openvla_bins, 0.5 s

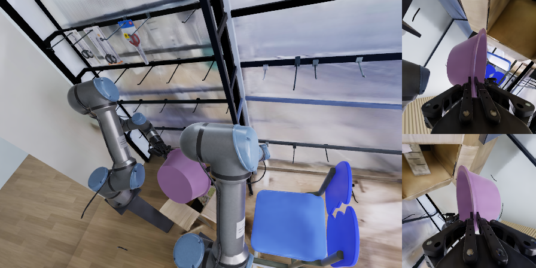R 35 186 1112, -88 34 33, -24 28 -93, 9. L -201 140 1251, 54 63 -57, 79 -14 60, 10. Camera 1619, -28 -59 -76

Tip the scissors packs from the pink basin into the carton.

113 148 109 194 144 90 0 115 146 112 196 145 90 0
